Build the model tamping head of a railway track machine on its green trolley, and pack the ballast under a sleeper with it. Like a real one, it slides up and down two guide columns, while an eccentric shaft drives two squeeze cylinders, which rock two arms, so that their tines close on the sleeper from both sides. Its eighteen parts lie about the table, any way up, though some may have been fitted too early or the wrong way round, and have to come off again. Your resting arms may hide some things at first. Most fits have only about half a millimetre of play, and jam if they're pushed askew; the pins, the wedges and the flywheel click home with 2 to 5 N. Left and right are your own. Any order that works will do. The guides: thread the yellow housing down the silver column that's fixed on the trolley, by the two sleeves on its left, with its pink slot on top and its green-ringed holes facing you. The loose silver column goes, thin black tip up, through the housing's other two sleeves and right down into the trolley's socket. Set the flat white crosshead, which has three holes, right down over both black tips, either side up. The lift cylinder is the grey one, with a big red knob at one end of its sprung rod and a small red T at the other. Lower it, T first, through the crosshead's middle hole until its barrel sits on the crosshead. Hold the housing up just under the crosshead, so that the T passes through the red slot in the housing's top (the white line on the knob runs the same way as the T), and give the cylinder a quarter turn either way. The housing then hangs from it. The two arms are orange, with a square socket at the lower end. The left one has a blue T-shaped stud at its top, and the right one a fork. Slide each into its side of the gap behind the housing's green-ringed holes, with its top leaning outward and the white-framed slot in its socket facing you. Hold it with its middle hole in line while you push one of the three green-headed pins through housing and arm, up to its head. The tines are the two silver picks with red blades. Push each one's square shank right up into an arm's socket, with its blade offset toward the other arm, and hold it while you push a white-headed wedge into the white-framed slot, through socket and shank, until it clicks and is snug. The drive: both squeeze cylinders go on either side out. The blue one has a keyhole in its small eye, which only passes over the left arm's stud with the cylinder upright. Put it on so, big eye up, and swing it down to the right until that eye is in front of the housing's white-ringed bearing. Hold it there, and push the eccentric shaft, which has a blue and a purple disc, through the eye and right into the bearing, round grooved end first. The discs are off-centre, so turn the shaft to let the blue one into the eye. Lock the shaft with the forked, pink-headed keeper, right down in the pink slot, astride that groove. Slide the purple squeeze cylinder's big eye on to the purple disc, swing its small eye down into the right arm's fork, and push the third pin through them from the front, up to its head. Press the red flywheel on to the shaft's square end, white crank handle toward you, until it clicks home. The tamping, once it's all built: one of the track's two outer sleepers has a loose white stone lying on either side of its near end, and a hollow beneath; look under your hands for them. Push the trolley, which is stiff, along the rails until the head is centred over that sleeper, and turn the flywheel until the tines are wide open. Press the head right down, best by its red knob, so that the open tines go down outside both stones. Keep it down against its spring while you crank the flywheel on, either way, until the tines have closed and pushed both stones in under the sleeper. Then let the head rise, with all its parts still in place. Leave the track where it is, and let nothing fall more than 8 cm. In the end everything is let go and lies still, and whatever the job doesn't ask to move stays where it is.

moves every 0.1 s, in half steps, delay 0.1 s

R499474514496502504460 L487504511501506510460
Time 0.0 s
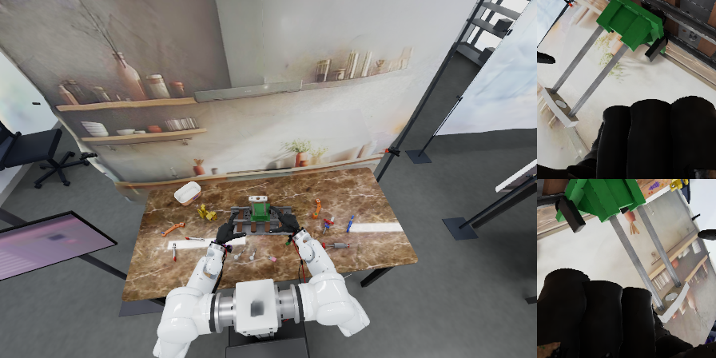C552 R500767394401514508495518402096e574753283 L457768387592522534467493594100e405753263

R499448530493502505460 L472508520502512520460
R499440534497502506466 L468506523502512522460
R499438534495500506486 L466506525502512522480
R499436534491500507494 L465508527502514524491
R499438532495500508500 L468506525502510522500
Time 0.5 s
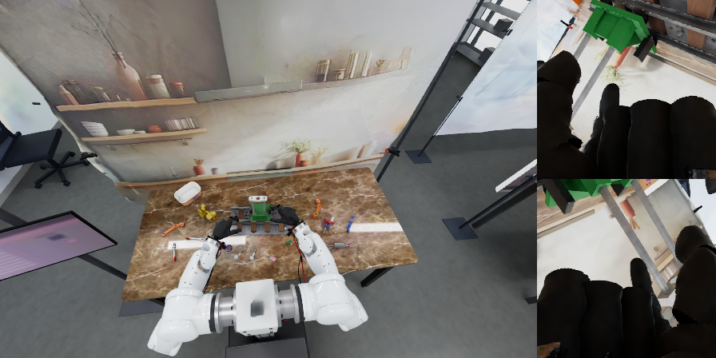C552 R500757400401510507494510401038e573753288 L452771391590536524478489597034e399751269

R499440532495498508500 L468506525504510522500
R499436536493496507500 L466508525504514524500
R501438534497496508500 L468508523502512520500
R501438534497494508500 L470506525502512522500
R499438536491492509500 L470510525502514524500
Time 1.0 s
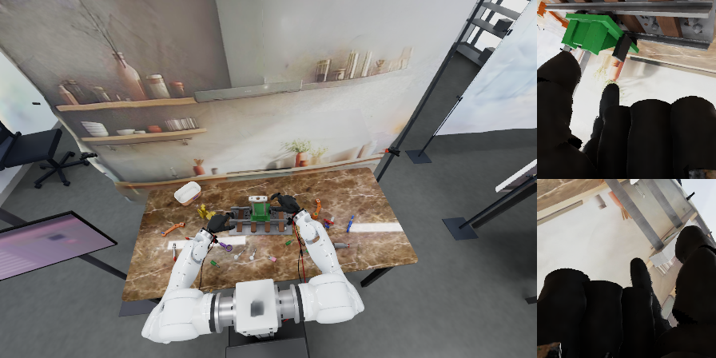C552 R499743407400504504497504400038e572753297 L444773396584552516491483598034e392748277

R501440534495494508500 L470506523502512520500
R502468520 L465508527502512524500
R501492508 L461512531501516530500
L453508536503518532500
L453510536503518532500
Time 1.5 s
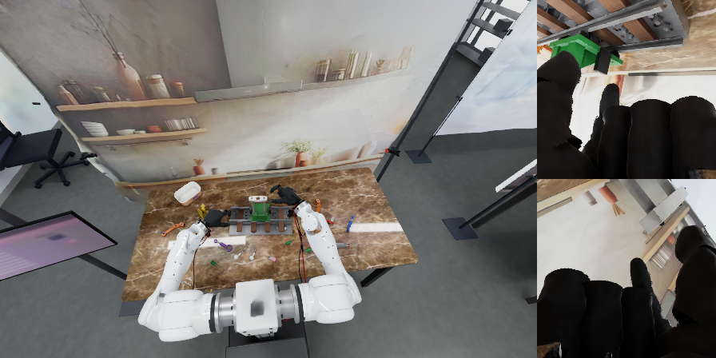C552 R499735412400500500500501400038e572752304 L436776402572569506509482598034e387744288

L452510538503518532500
L454510538503518532500
L452508538503518532500
L455508536503518532500
L454506538503518532500
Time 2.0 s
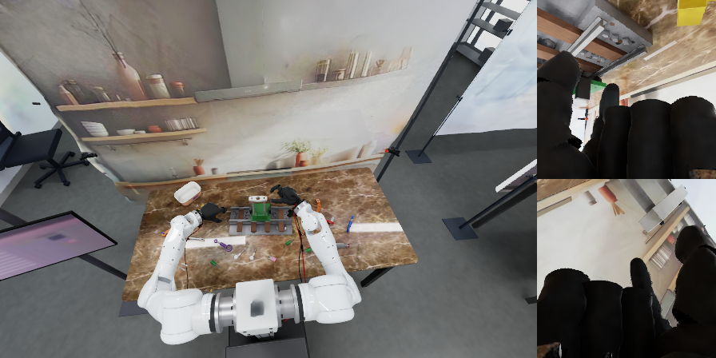C552 R499734412400500500500501400038e571752304 L425779410549587498530486594034e385737301

L456506538503518532500
L463506535501516528500
L469504529502514522500e496460546
L476504524502510518500e493462537
L479504514501506514500
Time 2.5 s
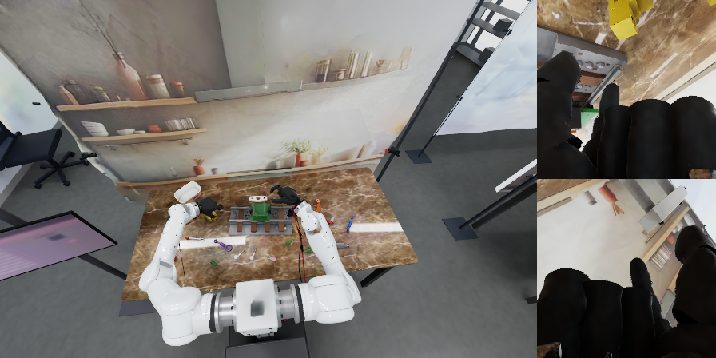C552 R499734412400500500500501400038e571752304 L416782418526596494546493588034e386730313

L483502511501504510500
L485504511501506510500
L489504511499506510500
L491502511499506508500e496474520
L491500509501506508500e494472518
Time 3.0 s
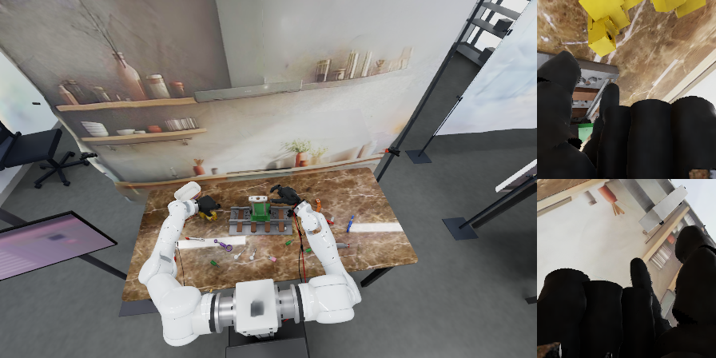C552 R499734412400500500500501400038e571752304 L412783420517598494551497586034e386726318

L481502508501504512500
L483502509501504510500
L493502505
hold
hold
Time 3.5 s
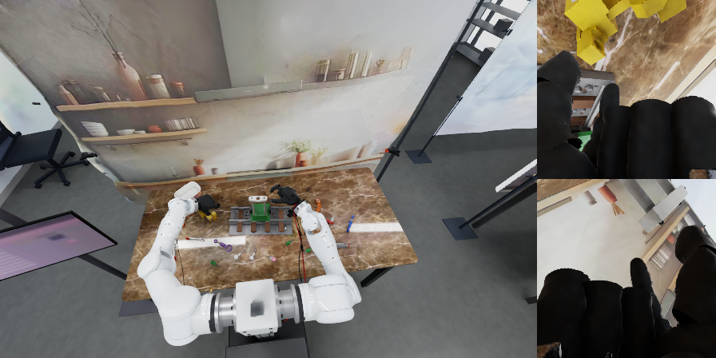C552 R499734412400500500500501400038e571752304 L409783422510599494554500584034e386722321

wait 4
R482508498 L500520502
R470516497 L502536502
R468518497 L502536500
R474516500 L500530500
R478514500 L500526500498500502500
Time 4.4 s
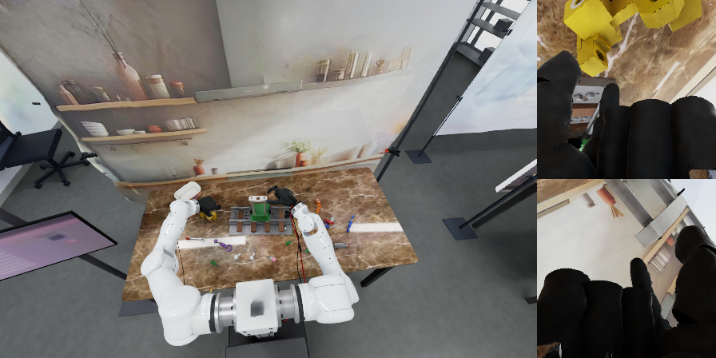C552 R495737412400500500500501400038e569753304 L410789422510599494554499584034e388723322

R480514498 L500522500
R484512499 L502516502e501492508
R490508499 L498512500e497490506
R490506499 L496512498
R488508501 L494512499
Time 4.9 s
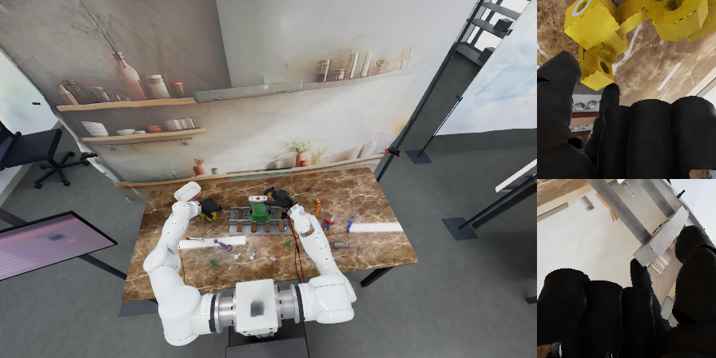C552 R491739412400500500500501400038e567753305 L410793422509599493554501584034e389722324

R486510501 L498514500
R488508499 L500512500
R494504499 L500508500
hold
hold
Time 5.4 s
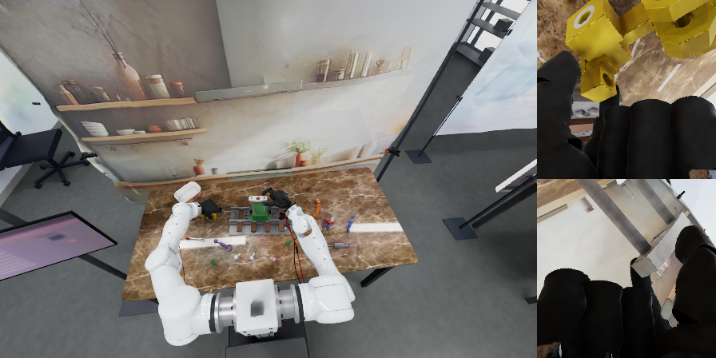C552 R489740412400500500500501400038e566754305 L410796422509599493554501584034e390723325

hold
R498502500498502498461 L500498500502498500465
R498502500498502498461 L500498500502498500465
R496502500500500498482 L498500498500500500486
R498502498500500500482 L498500498500500500486
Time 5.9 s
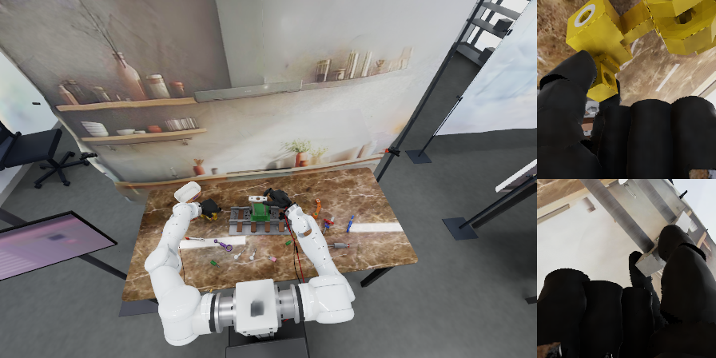C552 R489740412400501501499501400021e566754305 L410796423509599494554500584018e390723325

R498502498500500500482 L498502498500500500486
hold
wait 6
R498496500
R498490500
R498488500
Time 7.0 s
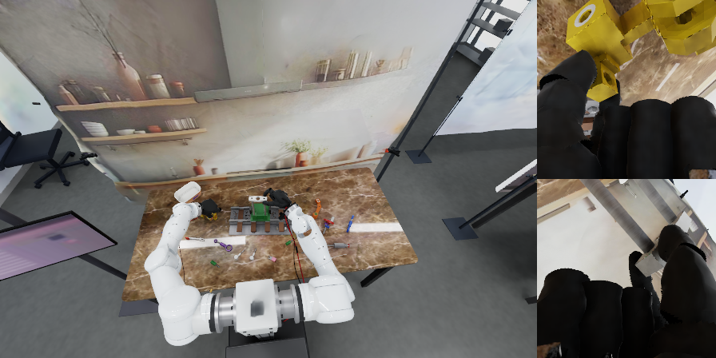C552 R489740412400501501499500400021e566754305 L410796422509599494554500584018e390723324

R498484500
R498478500
R500478500
R500478500
R500478500
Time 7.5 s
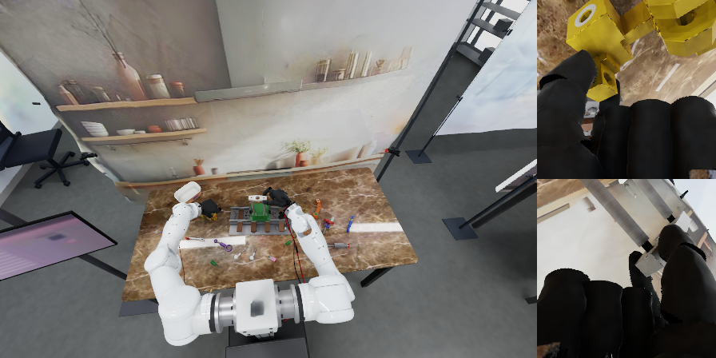C552 R488738412400501501499500400021e566754305 L410796422509599494554500584018e390723324

R500480500
R500484500
R500490500
R502494502
R502494502
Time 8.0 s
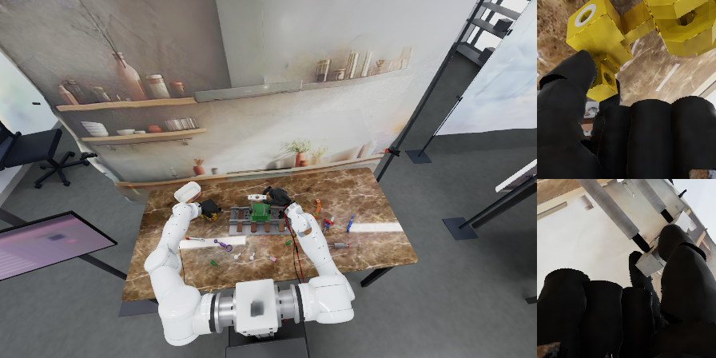C552 R488736412400501501499500400021e566754306 L410796422509599494554500584018e390723324

R502496502
R502496502
R502496502
R502498502
R502498500
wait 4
R513494487 L500470496498498498490
R523490472 L501440492
R529488462 L505418494503500494490
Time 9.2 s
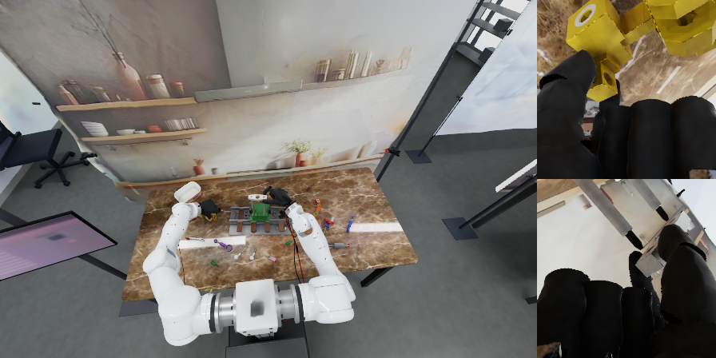C552 R489734410400501501499501400021e567753304 L409793421509599492553502585018e388723323

R518494476 L508444499503502494490
R521508468 L507450487501500492490
R530520453 L510440475497496486490
R537528441 L507426468499496484490e455472462
R525520462 L506454478501500490490e468474477
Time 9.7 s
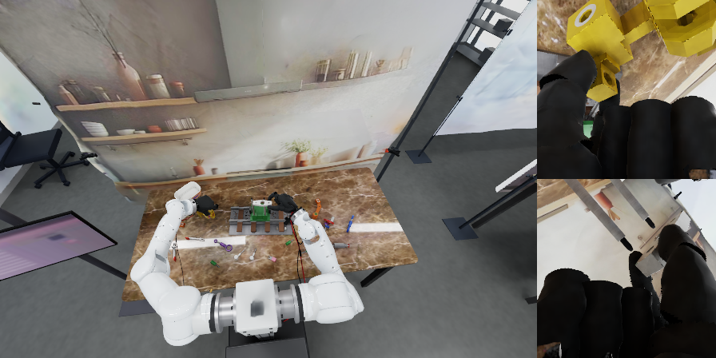C552 R496735401400501501499501400021e573753295 L411778417518598491551499586018e380720316

R524520462 L504456478499500492490
R530520453 L512440473497498486490
R535528443 L511428469497496484490
R524520462 L506454480499498490490
R511510485 L510454481499498488490
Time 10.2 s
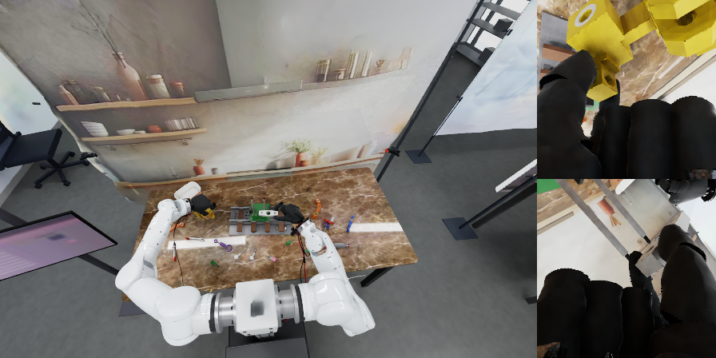C552 R503740390400501501499501400021e578750282 L412765410529595489548496587018e373715309

R502500496 L516442473496496482490
L515428471496496480490
L510452483499498488490e482474480
L512454483499496486490e484474480
L518440476496496482490
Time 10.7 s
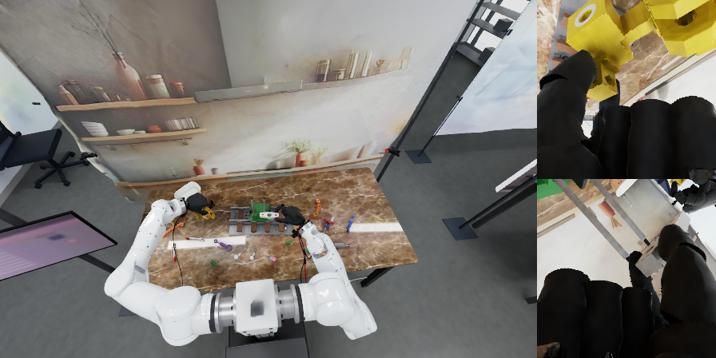C552 R503741388400501501499501400021e579750280 L415753404542590486545493589018e368710303

L519430472496496480490
L514450483499496486490
L515450485499496484490
L524442480496496478490
L526432478494494475490
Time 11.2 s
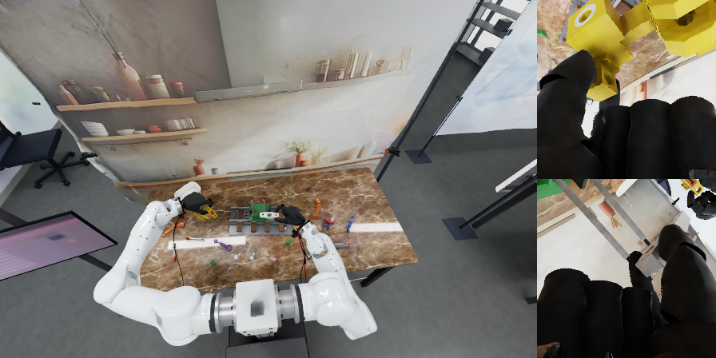C552 R503741388400501501499501400021e579750279 L419740398557581484539490591018e365705297

L530434479494494475490
L534434479494494473490
L530446483494494477490
L533448487494494475490
L541442490493494469490
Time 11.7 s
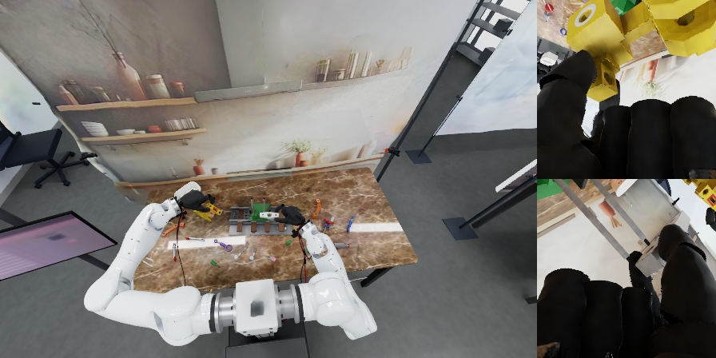C552 R503741388400501501499501400021e579750279 L426726394574565484531488594018e363702292

L535454491496496476490
L539458495494494475490
L548452500491492467490
L538466499496496478490
L542472504496496478490
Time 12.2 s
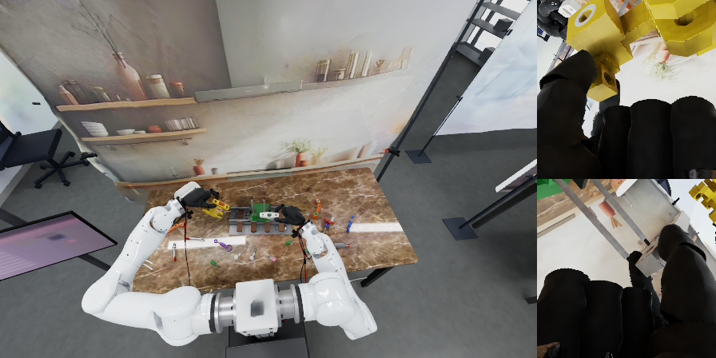C552 R503741388400501501499501400021e579750279 L435715393589544485522488597018e363702291

L555464511493492467490
L571464516491492461490
L572472521489492461490
L547484510494496475490
L547494514494498477490e520540524
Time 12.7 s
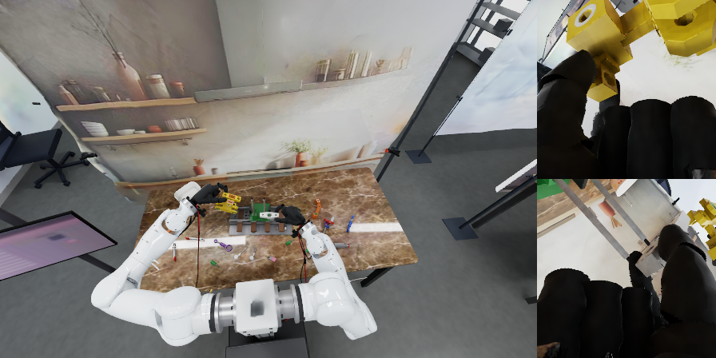C552 R503741388400501501499501400021e579750279 L448708397598517490512491599018e365707295

L556492529493494471490e529554535
L552492521494496475490
L550496525494494477490
L555498535494492473490
L559502531492496473490
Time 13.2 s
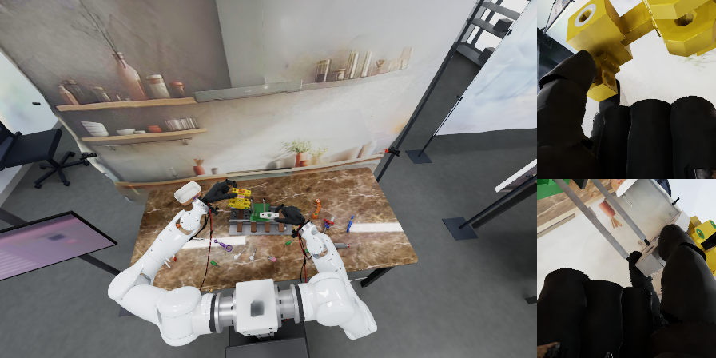C552 R503741388400501501499501400021e579750279 L459707403600497495505494600018e371717302

L548506528494498479490
L536506525495496484490
L530508521497496486490
L527506514499498490490
L521502512499500492490
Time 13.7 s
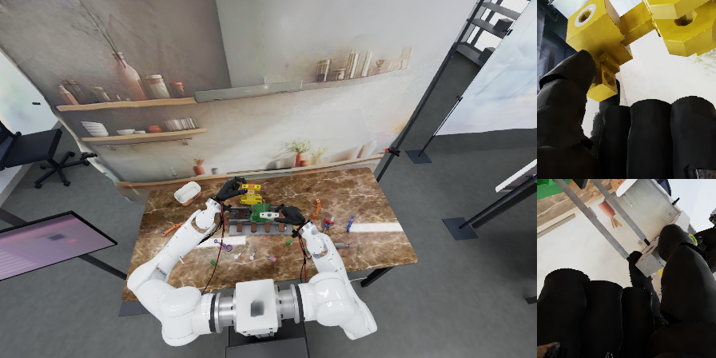C552 R503741388400501501499501400021e579750279 L469709410598482499501498600018e379725309

L517500510499500492490
L515498509499498492490
L515500509499498494490
L515500509499498494490
L513500509499498494490
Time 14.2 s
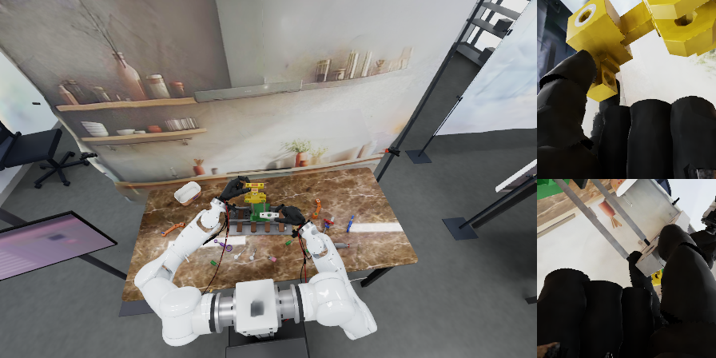C552 R503741388400501501499501400021e579750279 L472710413597477500500500600018e383728312

L510498505
L506498501
L502496500
L502496498
L502496498
L502496498
L502496498
L504496498
L502496500
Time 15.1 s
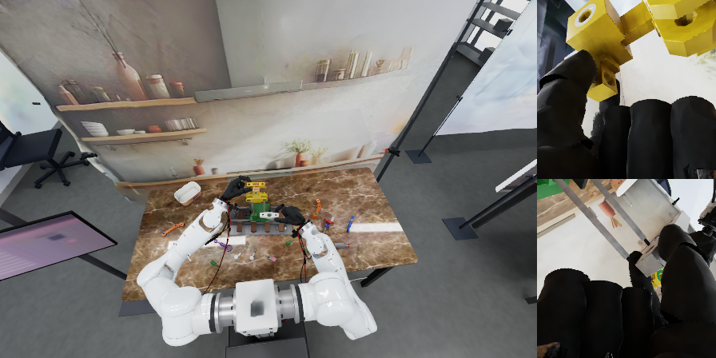C552 R503741388400501501499501400021e579750279 L473710413597475501499501600018e384729313

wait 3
L502504498
L502510498500504500490
L502516498
L502514500
L502506500
hold
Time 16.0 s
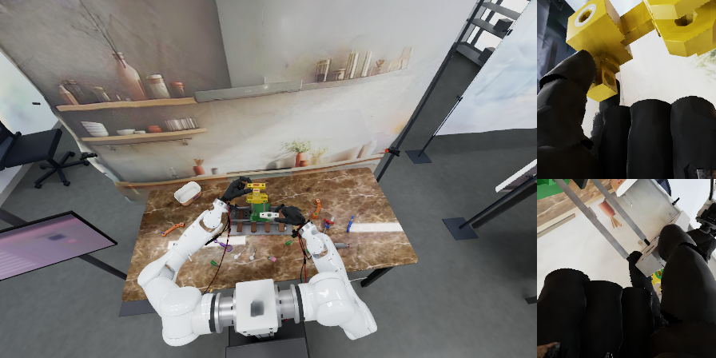C552 R503741388400501501499501400021e579750279 L474712413597475500501501600018e385729313

hold
hold
L500506498
L500512498
L500516500
L500516500
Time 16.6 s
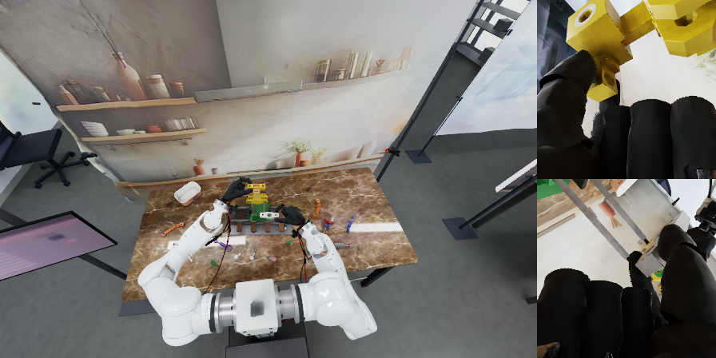C552 R503741388400501501499501400021e579750279 L474714413597475499501500600017e385730313

L500516500
L500514500
L502514500
L500514500
L500516500
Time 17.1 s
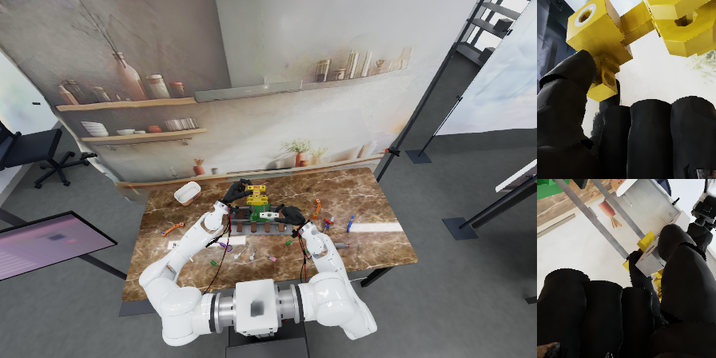C552 R503741388400501501499501400021e579750279 L474717413597475499501500600017e385731312

L500516500
L502516500
L500518502
L500516500
L500516500
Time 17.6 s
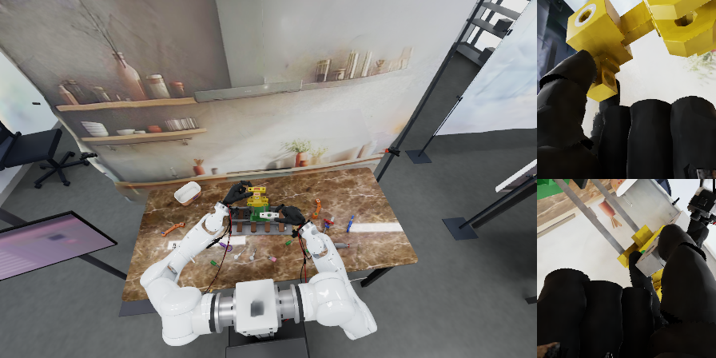C552 R503741388400501501499501400021e579750279 L474720413597475499501500600017e386732312

L500516500
L500514500
L500514500
L500514500
L500516500
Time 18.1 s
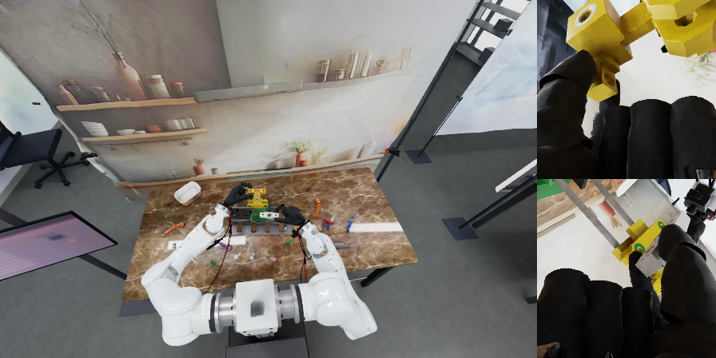C552 R503741388400501501499501400021e579750279 L474723413597475499501500600017e387733312

L500516500
L500516500
L500514500
L500516500
L500514500
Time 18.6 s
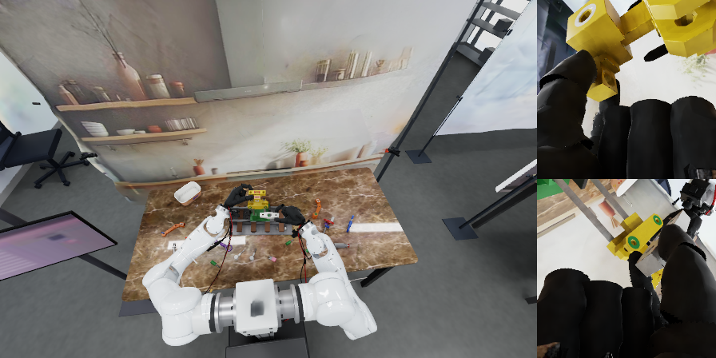C552 R503741388400501501499501400021e579750279 L474727413597475499501500600017e388733312

L500516500
L500516500
L500516500
L500514500
L500514500
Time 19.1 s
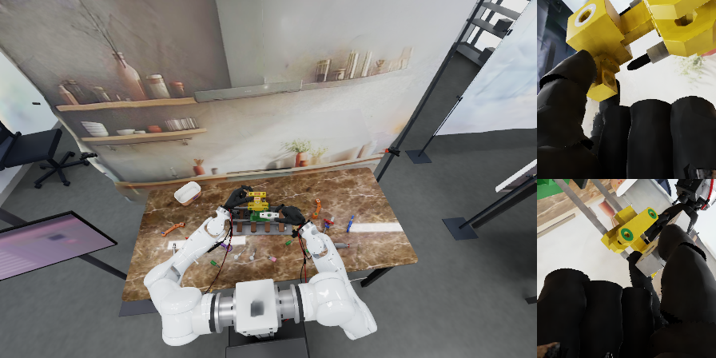C552 R503741388400501501499501400021e579750279 L474730413597475499501500600017e389734312

L500514500
L500516500
L500516500
L500516500
L500514500
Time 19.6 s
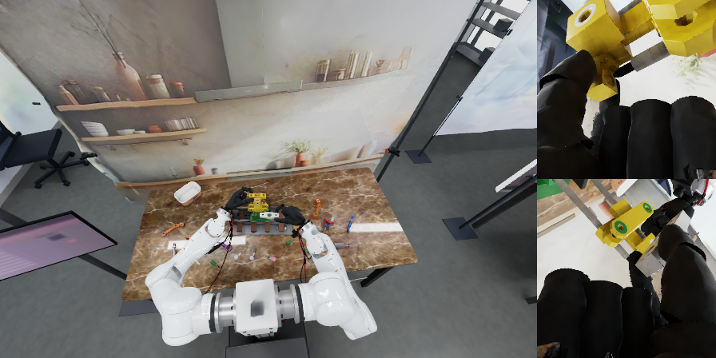C552 R503741388400501501499501400021e579750279 L474733413597475499501500600017e389735312

L500516500
L500514500
L500516500
L500516500
L500516500
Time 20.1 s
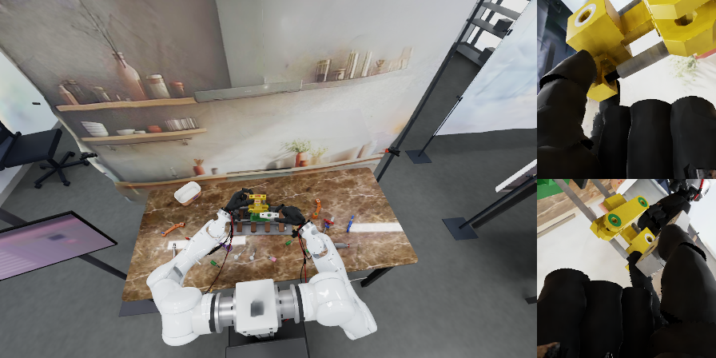C552 R503741388400501501499501400021e579750279 L474736413597475499501500600017e390736312

L500514500
L500514500
L500514500e510512495
L500516500e510512495
L500516500
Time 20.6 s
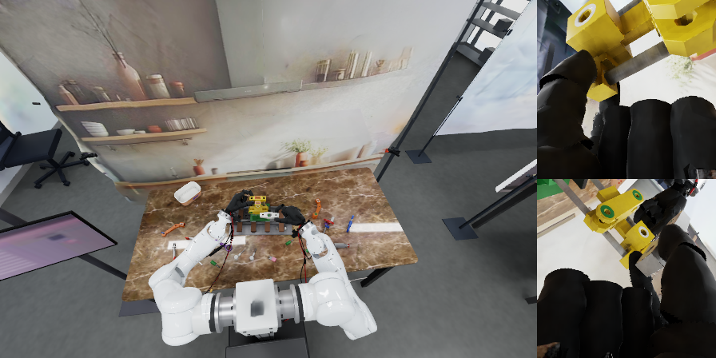C552 R503741388400501501499501400021e579750279 L474740413597475499501500600017e392738311

L500514500
L500512500
L500514500
L500514500
L500516500
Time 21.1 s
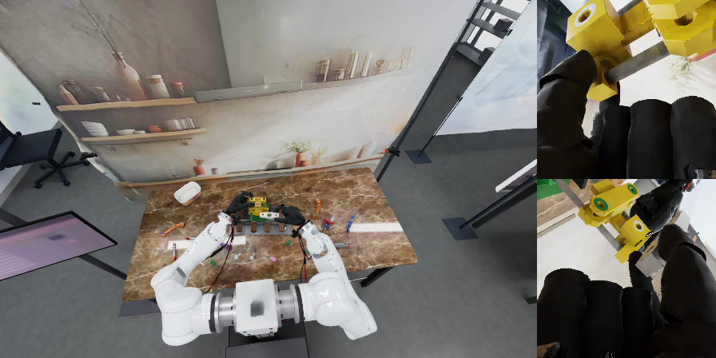C552 R503741388400501501499501400021e579750279 L474743413597475499501500600017e393739311

L500516500
L500516500
L500514500
L500516500
L500514500
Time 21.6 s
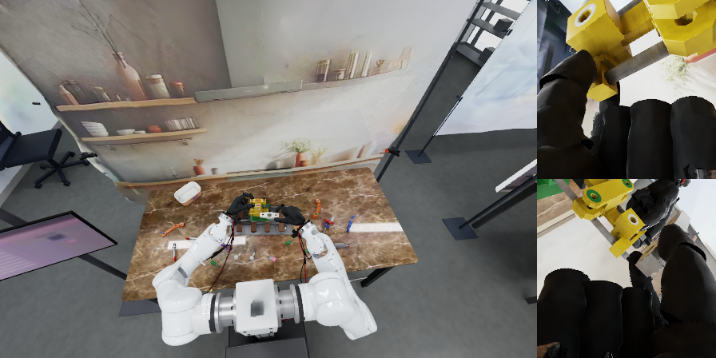C552 R503741388400501501499501400021e579750279 L474746413597475499501500600017e395740311

L500516500
L500516500
L500516500
L500514500
L500514498
